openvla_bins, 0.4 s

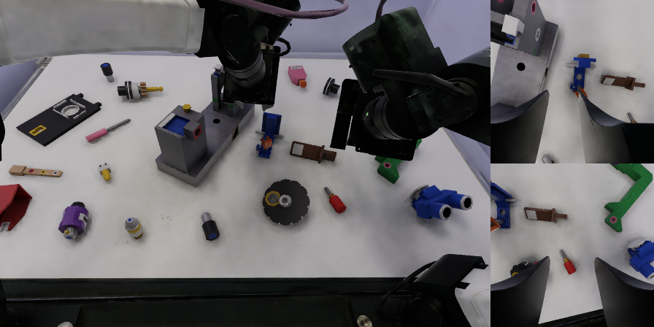R 195 -35 481, 15 -9 98, 98 17 -13, 62. L 15 -123 560, 14 -5 99, 98 11 -14, 42. Camera 483, 3 -65 -76

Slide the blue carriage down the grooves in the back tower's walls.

131 130 128 129 127 129 174 139 138 138 126 128 132 117
